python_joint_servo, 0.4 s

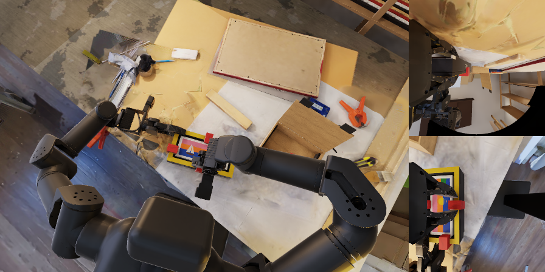R joints 62 -150 -61 -125 -5 -7 57, 285 15 95, -2 14 -99, -12 98 14, 42. L joints -26 55 -34 -82 117 69 -25, 390 136 60, 14 -98 -14, 2 -14 99, 57. Camera 158 -38 957, 27 9 -96, 36 -93 1
right.servo_j([1.086, -2.615, -1.070, -2.190, -0.085, -0.123, 0.993])
right.gripper.move(0.042)
left.servo_j([-0.456, 0.953, -0.589, -1.424, 2.039, 1.204, -0.431])
left.gripper.move(0.057)

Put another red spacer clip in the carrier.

right.servo_j([1.091, -2.623, -1.063, -2.188, -0.077, -0.115, 0.992])
right.gripper.move(0.000)
left.gripper.move(0.015)
